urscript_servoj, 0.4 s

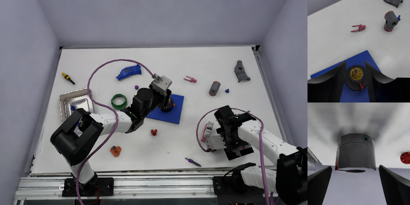R joints 18 68 34 -57 20 -84, 170 -344 56, 7 -33 -94, 97 22 0, 86. L joints -44 98 47 41 -4 0, 366 -23 148, 75 -63 -19, -64 -77 0, 34. Camera -155 47 969, 50 -1 -87, -1 -100 1
servoj([0.3194, 1.1884, 0.5921, -0.9968, 0.3499, -1.4618]) # right
rq_move(0) # right
servoj([-0.7629, 1.7164, 0.8227, 0.7089, -0.0670, 0.0055]) # left
rq_move(153) # left

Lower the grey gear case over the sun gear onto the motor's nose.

servoj([0.3186, 1.2316, 0.5642, -0.9304, 0.3483, -1.4561]) # right
rq_move(152) # left
